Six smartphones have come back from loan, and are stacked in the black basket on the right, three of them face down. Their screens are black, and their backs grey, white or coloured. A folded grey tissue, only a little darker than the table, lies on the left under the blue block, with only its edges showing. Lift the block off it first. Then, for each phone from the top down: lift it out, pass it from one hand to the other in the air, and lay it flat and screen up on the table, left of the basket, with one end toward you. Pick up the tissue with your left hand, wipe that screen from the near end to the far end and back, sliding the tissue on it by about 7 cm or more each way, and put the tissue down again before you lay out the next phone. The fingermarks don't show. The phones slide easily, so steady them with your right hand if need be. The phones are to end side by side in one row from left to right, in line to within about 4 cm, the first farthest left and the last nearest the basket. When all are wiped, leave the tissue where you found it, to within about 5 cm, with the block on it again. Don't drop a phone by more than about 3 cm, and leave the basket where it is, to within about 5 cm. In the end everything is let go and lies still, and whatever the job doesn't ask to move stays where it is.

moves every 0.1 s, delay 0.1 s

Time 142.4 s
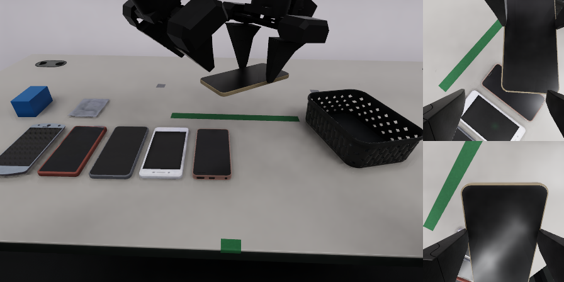C536 R513541359488599492553500415069 L490534353543586529558499418078

R498498500 L509498494501503500500
L507498495501503500500
L506499497
L505499498500502499500
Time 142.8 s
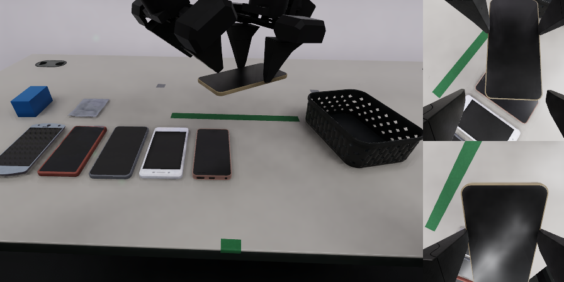C536 R513541359489599493552500415069 L493533351544585528554500416078

L505499497
L505500496500502500500
L505499497
L502500499
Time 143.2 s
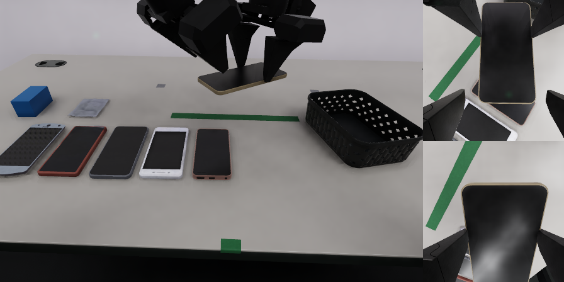C536 R513540359488599493552500415069 L495533350545585527552500415078

hold
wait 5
L503504500
L505508501
L507511502
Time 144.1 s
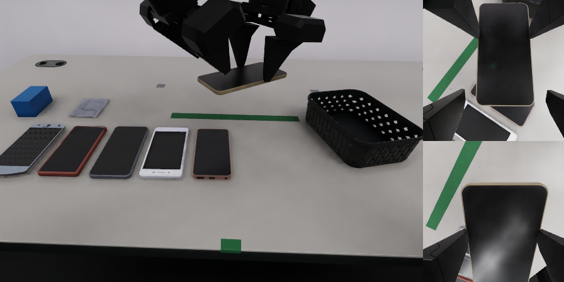C536 R513540359488599493552500415069 L496534350545585527551500414078

L506511503
L505508503
L503505502
L503504502
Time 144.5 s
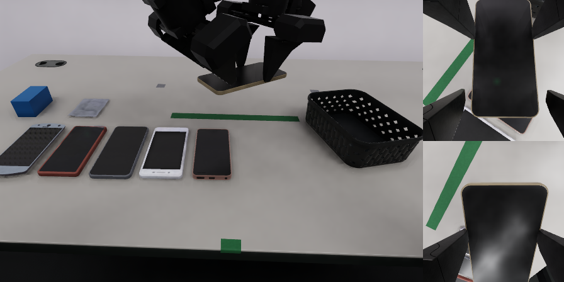C536 R513540359488599493552500415069 L498537351545585527551500414078

L502505502
L503506502
L503504502
L502504501
